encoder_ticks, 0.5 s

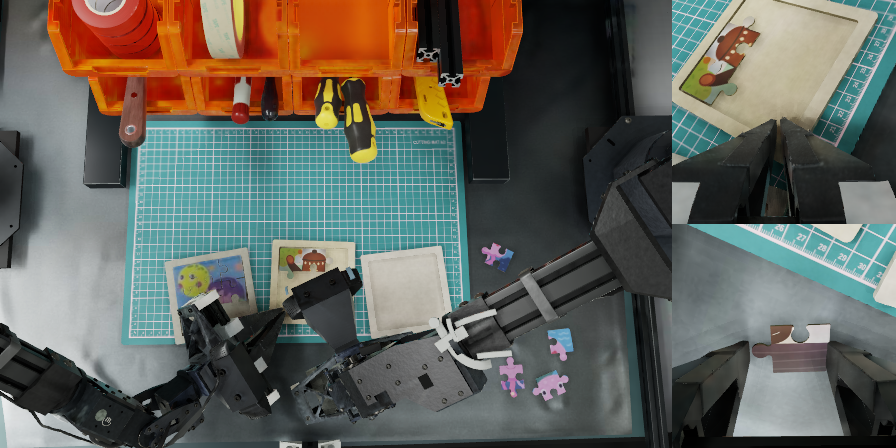R joints 29 33 -3 1 61 94, -230 -58 12, 0 -1 -100, 41 -91 1, 39. L joints -44 33 19 75 62 -118, -158 45 19, 55 -66 -52, -83 -48 -28, 0. Camera -186 -10 790, 19 -3 -98, -2 -100 3
2378,2419,2011,2057,2737,3121,39,1553,2425,2264,2903,2758,706,0

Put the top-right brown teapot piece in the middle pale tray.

2378,2412,2013,2056,2739,3122,35,1556,2427,2265,2895,2754,709,0
